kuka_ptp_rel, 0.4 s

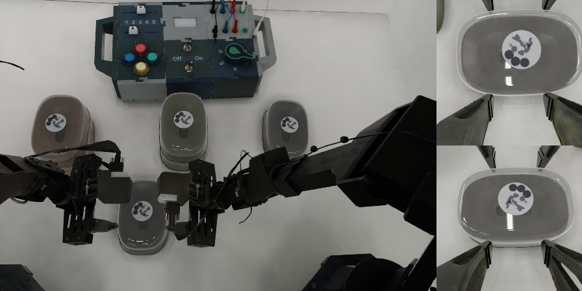R joints 46 21 52 118 28 -156, 175 18 49, 1 64 -77, 100 -3 0, 51. L joints -21 8 63 -73 28 139, 180 127 51, -2 -46 -89, -100 3 1, 51. Camera 4 -2 767, 39 -9 -92, -4 -100 8

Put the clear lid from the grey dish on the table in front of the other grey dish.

R: PTP_REL {A1 -16.35, A2 -7.64, A3 10.26, A4 -14.85, A5 5.66, A6 -0.95}
R: GRIP(49.6)
L: PTP_REL {A1 -17.82, A2 0.87, A3 -9.34, A4 4.47, A5 -3.94, A6 -23.29}
L: GRIP(50.2)
